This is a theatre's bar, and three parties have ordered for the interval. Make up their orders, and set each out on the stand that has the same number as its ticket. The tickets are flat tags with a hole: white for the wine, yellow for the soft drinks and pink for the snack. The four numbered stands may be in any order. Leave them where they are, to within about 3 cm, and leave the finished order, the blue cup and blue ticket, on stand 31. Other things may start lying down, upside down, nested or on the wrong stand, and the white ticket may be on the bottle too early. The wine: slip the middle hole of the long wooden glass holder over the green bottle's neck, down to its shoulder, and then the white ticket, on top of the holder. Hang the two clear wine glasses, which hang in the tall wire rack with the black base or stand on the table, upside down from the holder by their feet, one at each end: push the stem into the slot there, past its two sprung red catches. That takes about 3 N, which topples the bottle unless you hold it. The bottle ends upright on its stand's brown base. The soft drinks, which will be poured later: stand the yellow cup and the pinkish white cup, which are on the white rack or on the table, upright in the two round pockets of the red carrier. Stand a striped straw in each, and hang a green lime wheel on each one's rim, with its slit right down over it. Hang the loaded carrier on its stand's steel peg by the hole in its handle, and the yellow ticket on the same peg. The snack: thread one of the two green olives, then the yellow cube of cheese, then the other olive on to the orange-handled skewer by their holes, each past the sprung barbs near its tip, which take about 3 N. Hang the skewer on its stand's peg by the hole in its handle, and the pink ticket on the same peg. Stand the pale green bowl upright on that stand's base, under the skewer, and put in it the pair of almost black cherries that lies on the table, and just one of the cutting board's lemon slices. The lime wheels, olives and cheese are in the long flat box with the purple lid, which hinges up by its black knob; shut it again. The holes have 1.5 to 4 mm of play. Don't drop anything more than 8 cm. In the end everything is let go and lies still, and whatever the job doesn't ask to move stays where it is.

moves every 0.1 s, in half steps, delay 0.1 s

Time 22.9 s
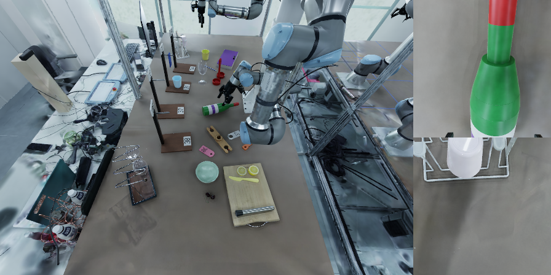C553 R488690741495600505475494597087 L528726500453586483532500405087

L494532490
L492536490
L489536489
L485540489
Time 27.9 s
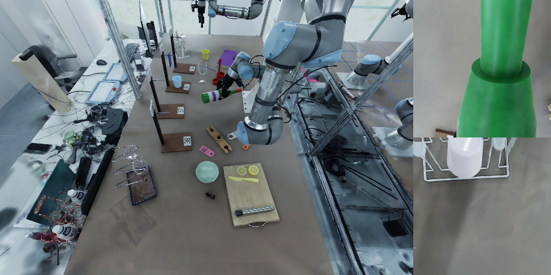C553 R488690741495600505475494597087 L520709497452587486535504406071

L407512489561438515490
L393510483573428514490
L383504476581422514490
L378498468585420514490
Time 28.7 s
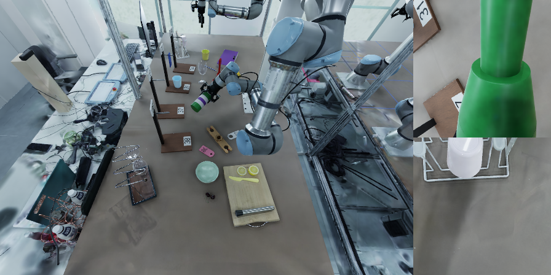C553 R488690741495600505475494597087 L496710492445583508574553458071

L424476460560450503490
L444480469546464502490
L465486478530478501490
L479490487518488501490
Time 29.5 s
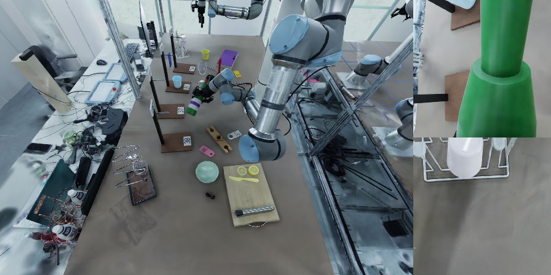C553 R488690741495600505475494597087 L484707486440578518579562496071

hold
L496500502502498500490
L488502509510492502490
L475508519522484501490
L457516530536474500490
L440522539550466500490
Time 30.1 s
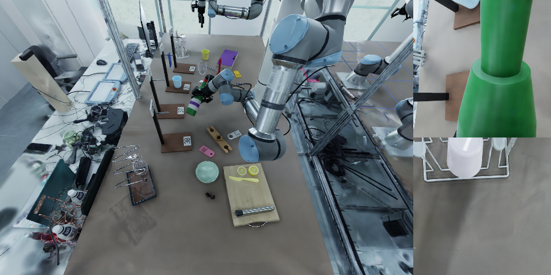C553 R488690741495600505475494597087 L483708486439577519579561502071

L426528544562458499490
L414528546574452496490
L406528545582448494490
L404526541588446492490
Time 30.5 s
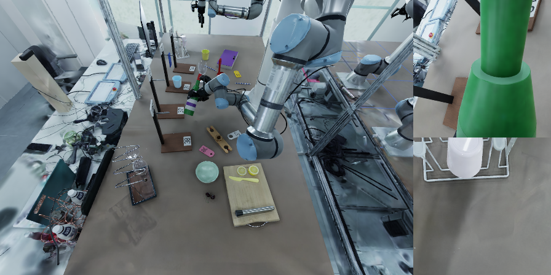C553 R488690741495600505475494597087 L475711491436572527577557529071

L402522537592446489490
L405518529591448487490
L411512522589454486490
L421508514583460486490
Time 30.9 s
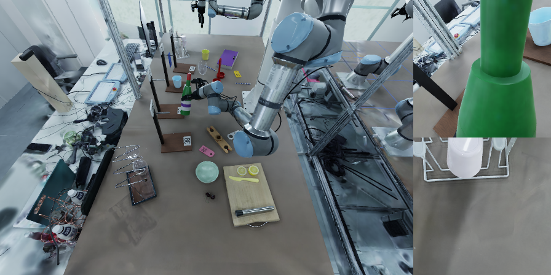C553 R488690741495600505475494597087 L463714496431563537568537564071

L430504509575466486490
L444500505562472489490
L460498502546480492490
L474498501530488495490
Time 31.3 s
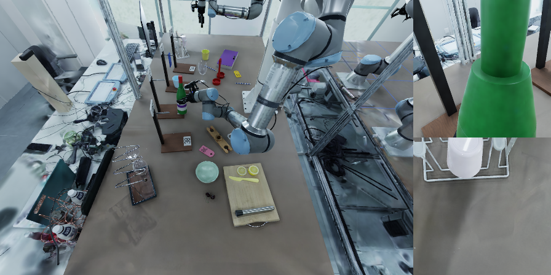C553 R488690741495600505475494597087 L454715497428553545557507582071

L484498501518494497490
L492498502510496500490
L496498502
hold
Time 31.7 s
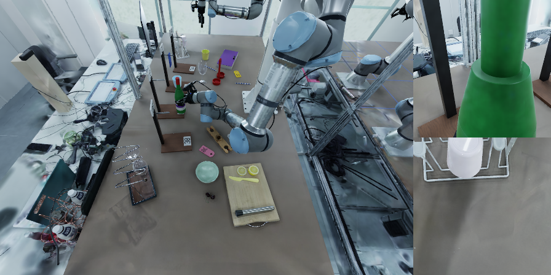C553 R488690741495600505475494597087 L452715497428550547555501584071

hold
hold
hold
hold
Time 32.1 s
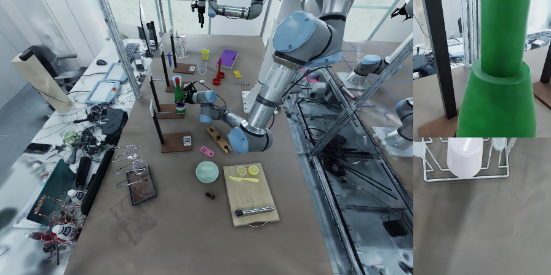C553 R488690741495600505475494597087 L451714497427550547554500584071

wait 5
L488498503
L476498505
L466496508498502498490
L462504506
L462514508
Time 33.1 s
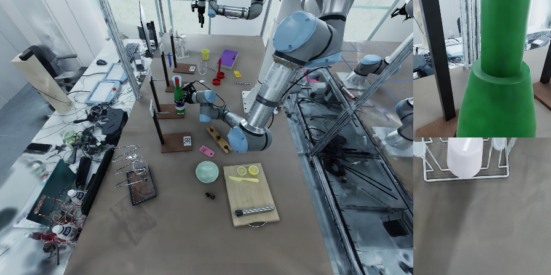C553 R488690741495600505475494597087 L450715498427550547555500584071

L472514505500500500516
L480512503500500500516
L486506501500500500516
L492502498500500500516
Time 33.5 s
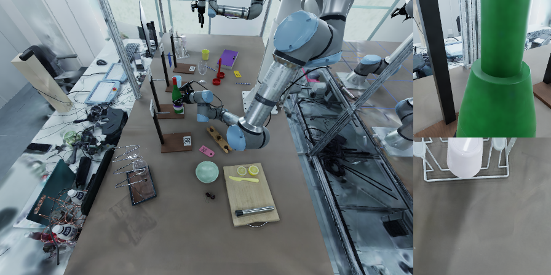C553 R488690741495600505475494597087 L447716499428551547555500584071

L494500498500500500515
L496504496
L498502496
hold
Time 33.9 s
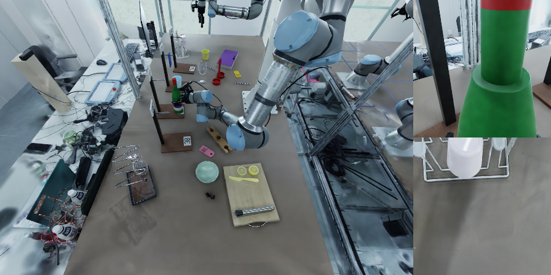C553 R488690741495600505475494597087 L446716499428551547555500583087

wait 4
L514490491
L527482483
L547460470
L562442463
L564436463
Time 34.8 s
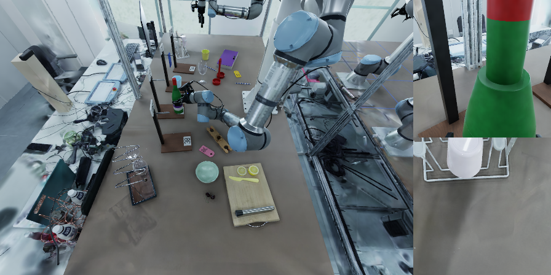C553 R488690741495600505475494597087 L449713496428551547555500584087

L560434465
L545452476
L529468485
L518482493
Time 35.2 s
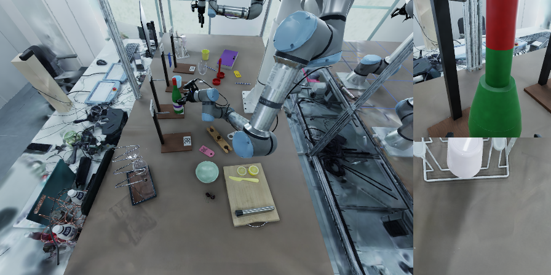C553 R488690741495600505475494597087 L455707492428551547555500584087

L510492498
L506496500
hold
hold
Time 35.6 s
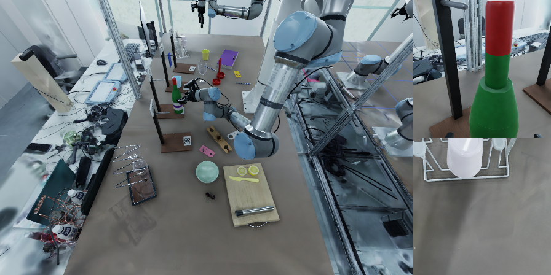C553 R488690741495600505475494597087 L457705491428551547555500584087

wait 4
L511518485494502496500
L549556442477510487500
L608606375452520470500
L682648295430530451500
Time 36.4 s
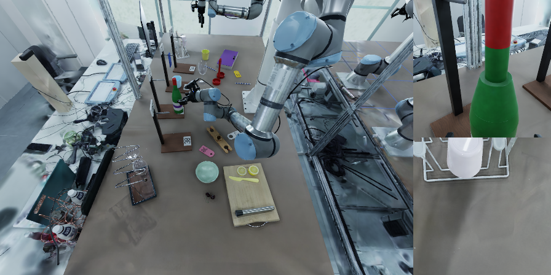C553 R488690741495600505475494597087 L459708489429554546556502583087

L663626318438526457500
L627590360454520466500
L669588317446524455500
L731584262435530437500
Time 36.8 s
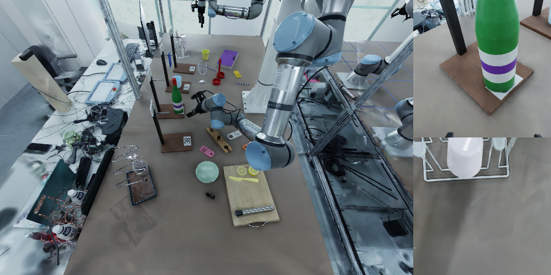C553 R488690741495600505475494597087 L479724467446576536566512574087

L704568290443526445500
L658544338458518458500
L691524314455520448500
L724502293453522440500
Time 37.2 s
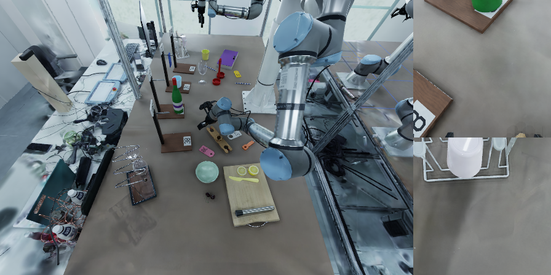C553 R488690741495600505475494597087 L500732444466591522575512564087

L692496324459518448500
L698478324461516446500
L659472362470512455500
L615474402480508467500
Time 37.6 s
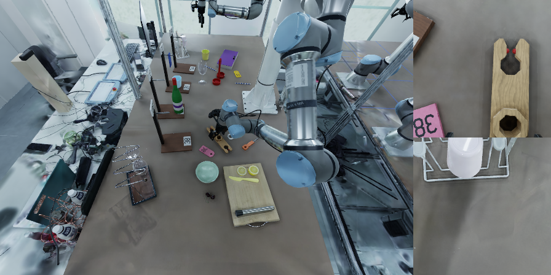C553 R488690741495600505475494597087 L523732423489599507582505557087

L573480438487504479500
L540488468493502488500
L519492483498502494500
L510496492
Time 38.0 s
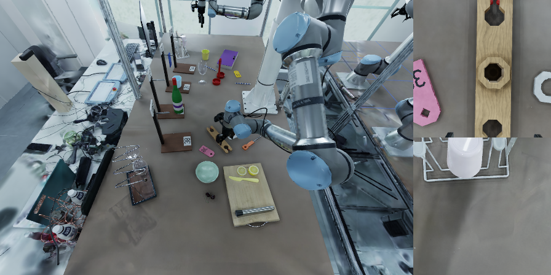C553 R488690741495600505475494597087 L534730413500600500584500554087

L506496496
hold
hold
hold
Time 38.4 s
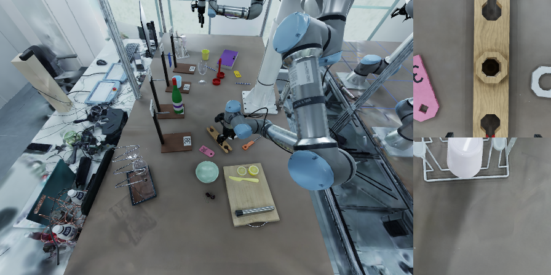C553 R488690741495600505475494597087 L535730412501600500584499554087

hold
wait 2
L494512506498500500485
L491522512498500500485
L487530517498500500485
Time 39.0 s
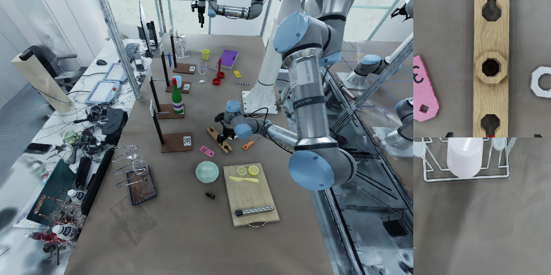C553 R488690741495600505475494597087 L535729413500600500584499554087

L487538519
L487542519
L489546519
L489548517
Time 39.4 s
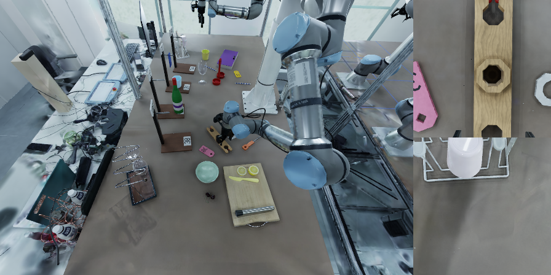C553 R488690741495600505475494597087 L533733415500600500584500554072

L489548519
L493536512
L494538510
L498540506
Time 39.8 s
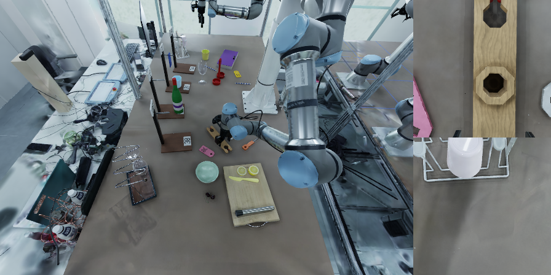C553 R488690741495600505475494597087 L532738417500600500584500554072

L500544504
L500536502
L500526502500500500460
L500516502500500500460
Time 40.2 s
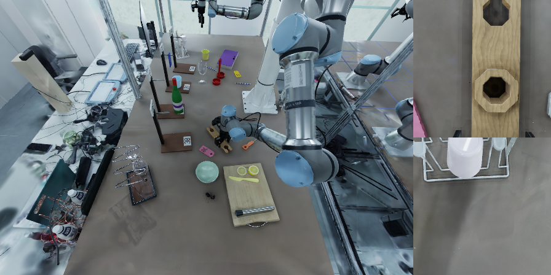C553 R488690741495600505475494597087 L532743417500600500584500554072

L502510502500500500460
L502506502
L502504500500500500460
L502504500500500500460
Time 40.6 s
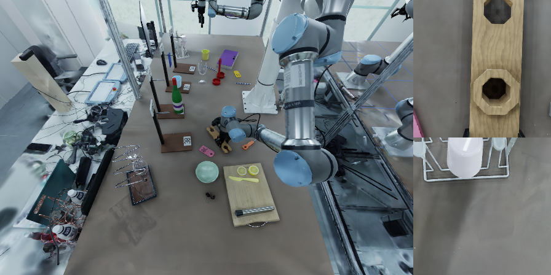C553 R488690741495600505475494597087 L531744417500600500584500554052

L500502500500500500460
L500502500500500500460
hold
hold
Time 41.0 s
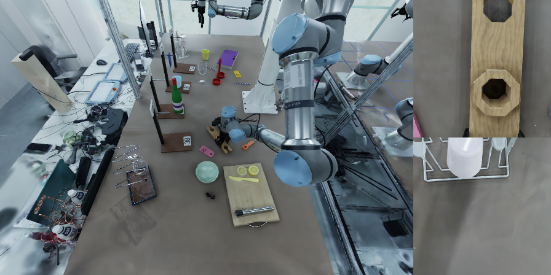C553 R488690741495600505475494597087 L532744417500600500584500554052

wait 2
L500472500
L500444500
L494398506
L489362511
L473340525
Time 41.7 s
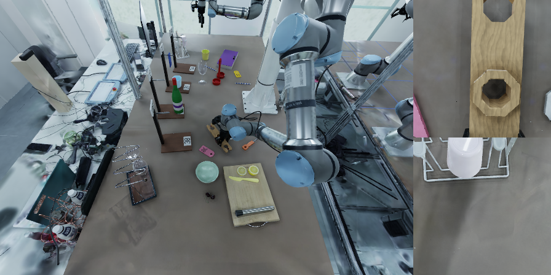C553 R488690741495600505475494597087 L531739418500600500584500554052

L458330538
L464368532
L456366542
L450362546
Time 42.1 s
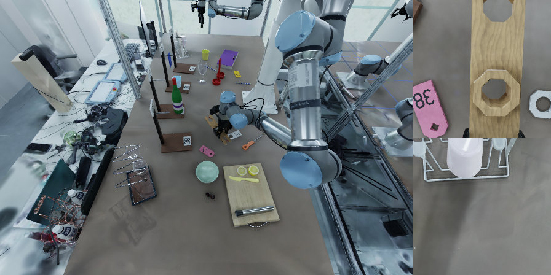C553 R488690741495600505475494597087 L527719422500600500584500554052

L443350555
L437338561
L450372546
L450368548
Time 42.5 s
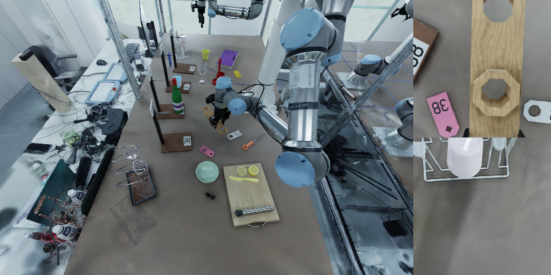C553 R488690741495600505475494597087 L521704428500600500584500554052

L448364549
L443350555
L437340559
L452374546
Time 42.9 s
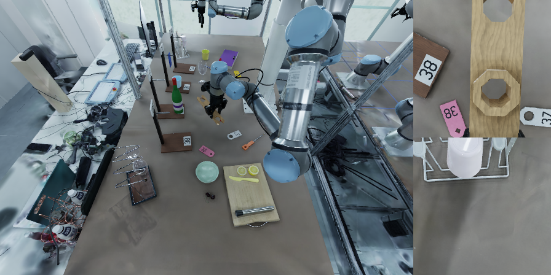C553 R488690741495600505475494597087 L513686435500600500584500554052

L458388540
L464400536
L473426525
L483448517
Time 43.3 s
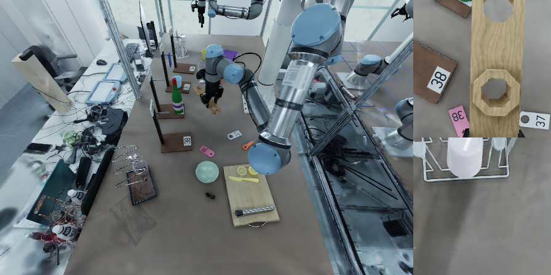C553 R488690741495600505475494597087 L508672440500600500584500554052

L491470510
L496484504
L498490502
L500494500
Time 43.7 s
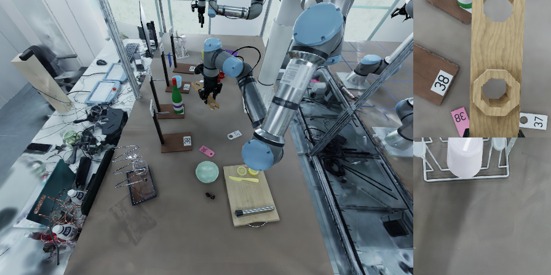C553 R488690741495600505475494597087 L507669441500600500584500554052

hold
hold
hold
hold
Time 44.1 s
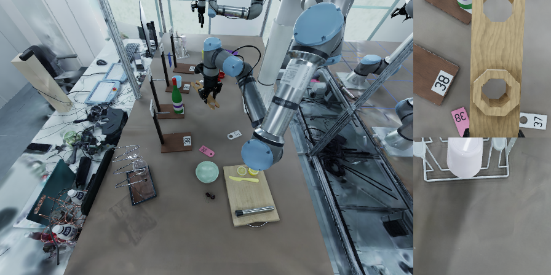C553 R488690741495600505475494597087 L506668441500600500584500554052

L492504504500504500490
L473508517500510500490
L444512539500522500490
L407516565500536500490
L376516590500550500490
L349512614500562500490
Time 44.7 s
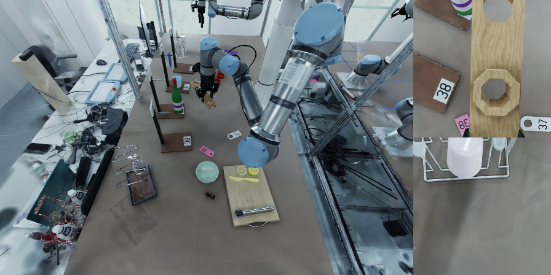C553 R488690741495600505475494597087 L501669445500600500588500547052

L332502630500572500490
L325490643500576500490
L327478647500576500490
L337468642500574500490
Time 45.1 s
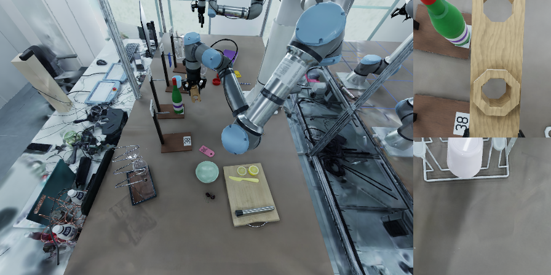C553 R488690741495600505475494597087 L479670462500600500599500516052

L356460631500568500490
L381460612500556500490
L412466584500542500490
L445476555500528500490
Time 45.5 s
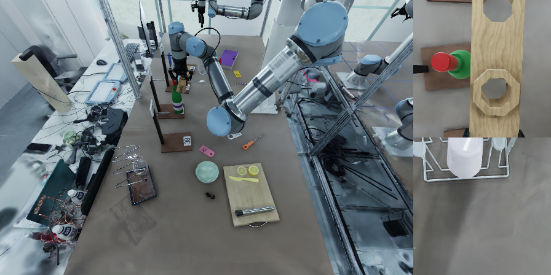C553 R488690741495600505475494597087 L464666476500600500600500492052

L468486532500516500490
L483494517500508500490
L490498508
L494500504
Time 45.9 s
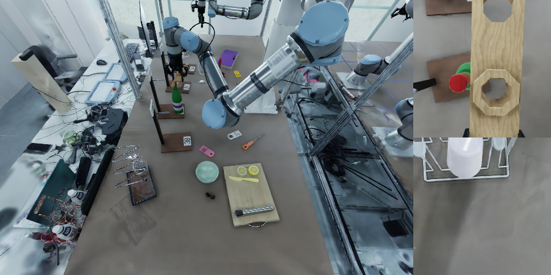C553 R488690741495600505475494597087 L459664481500600500599500483052

L496500502
hold
hold
hold
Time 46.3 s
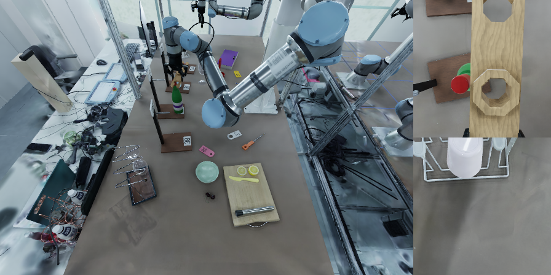C553 R488690741495600505475494597087 L458664481500600500598500483052

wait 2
L490502500
L478504503498500500490
L468504504496498500490
L464504506
L462504506494498502490
L472504503
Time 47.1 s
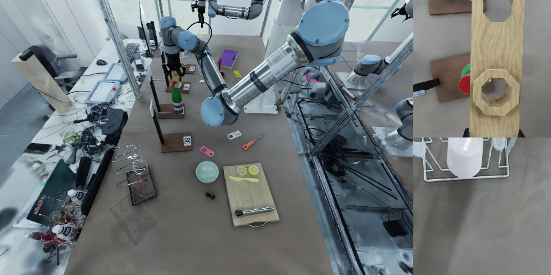C553 R488690741495600505475494597087 L455664482500600498599500483052

L474504503
L476504503
L476504503496500500490
L476506503
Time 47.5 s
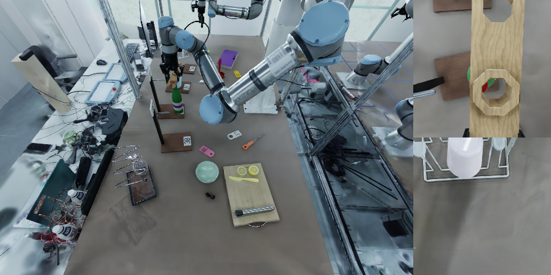C553 R488690741495600505475494597087 L452665482499600497599500484052

L476506503
L478504503
L482504503498500500490
L486506501
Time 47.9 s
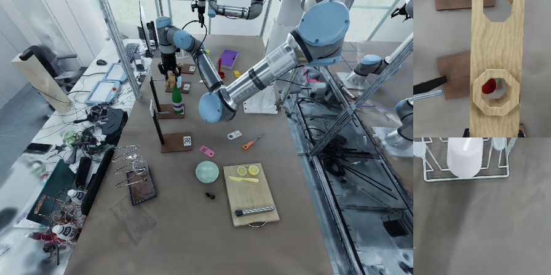C553 R488690741495600505475494597087 L449666482500600496599500484052

L490508500
L494510500
L496510500
L498510500
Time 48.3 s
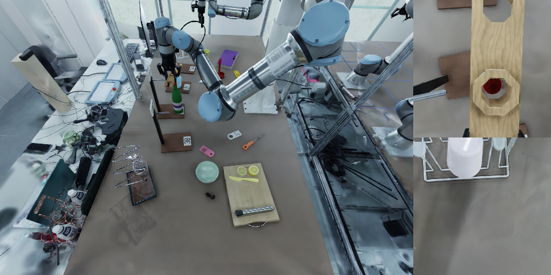C553 R488690741495600505475494597087 L448666483500600495599500484052

L500512500
L502512500
L502514500
L504514500
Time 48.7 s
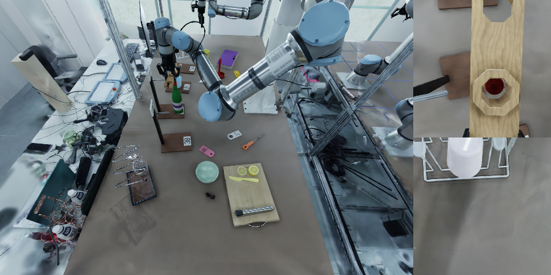C553 R488690741495600505475494597087 L447667483499600496599500484052

L502514500
L504514500
L502514498
L504514498
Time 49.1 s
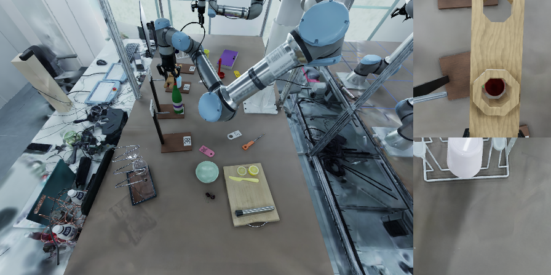C553 R488690741495600505475494597087 L447668483499600496599500484052

L502514498
L504514498
L502514498
L504514498
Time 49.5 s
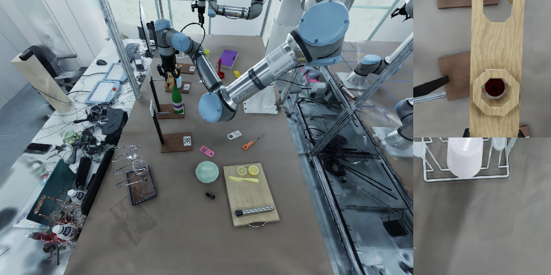C553 R488690741495600505475494597087 L447669483499600496599500484052

L504512498
L504510500
L502508500
L502508500
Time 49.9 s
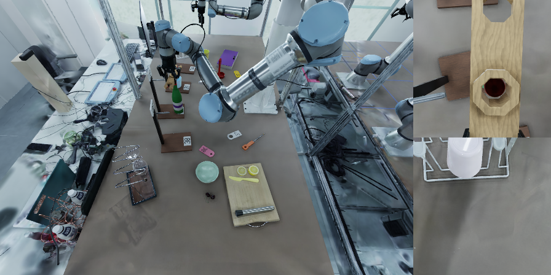C553 R488690741495600505475494597087 L447669483499600496599500484052

L502508498
L502506498
hold
hold
